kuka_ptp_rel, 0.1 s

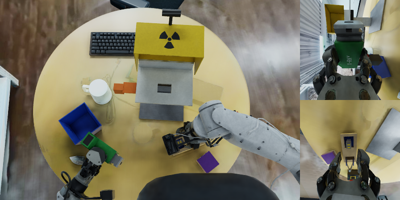R joints -18 -46 8 -107 -25 -44 71, 337 -95 118, -8 26 -96, 95 31 0, 48. L joints 84 -8 -20 -123 156 48 -34, 280 202 209, 81 -59 0, -1 -1 -100, 66. Camera 182 41 1030, 33 -1 -94, -2 -100 0

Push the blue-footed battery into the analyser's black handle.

R: PTP_REL {A1 1.17, A2 0.14, A3 -1.21, A4 -0.01, A5 0.06, A6 0.36, A7 -0.65}
R: GRIP(47.1)
L: GRIP(29.6)
